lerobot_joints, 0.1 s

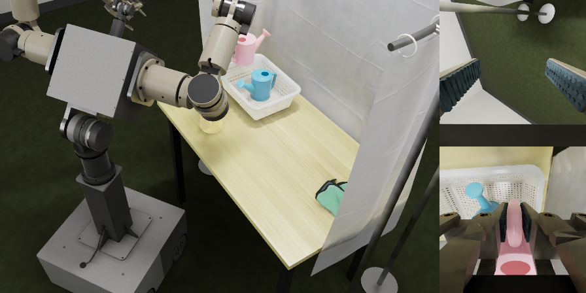R joints 75 93 104 41 -17 73 -130, 680 -285 236, 13 -9 -99, 60 80 1, 15. L joints -130 95 53 -105 23 -33 -111, 600 127 314, 60 -18 -78, -64 47 -60, 75. Base. Camera -845 -940 1349, 63 29 -72, 42 -91 0
{"right_j1.pos": 74.8, "right_j2.pos": 93.2, "right_j3.pos": 103.6, "right_j4.pos": 40.6, "right_j5.pos": -17.1, "right_j6.pos": 73.0, "right_j7.pos": -129.7, "right_grip.pos": 20, "left_j1.pos": -130.2, "left_j2.pos": 95.3, "left_j3.pos": 53.2, "left_j4.pos": -104.8, "left_j5.pos": 22.8, "left_j6.pos": -32.9, "left_j7.pos": -110.9, "left_grip.pos": 100, "forward.pos": 0.0, "left.pos": 0.0, "turn_left.pos": 0.0}

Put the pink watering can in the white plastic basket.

{"right_j1.pos": 74.3, "right_j2.pos": 93.6, "right_j3.pos": 104.9, "right_j4.pos": 39.7, "right_j5.pos": -18.3, "right_j6.pos": 73.8, "right_j7.pos": -131.1, "right_grip.pos": 0, "left_j1.pos": -130.2, "left_j2.pos": 95.3, "left_j3.pos": 53.2, "left_j4.pos": -104.8, "left_j5.pos": 22.8, "left_j6.pos": -32.9, "left_j7.pos": -110.9, "left_grip.pos": 100, "forward.pos": 0.0, "left.pos": 0.0, "turn_left.pos": 0.0}
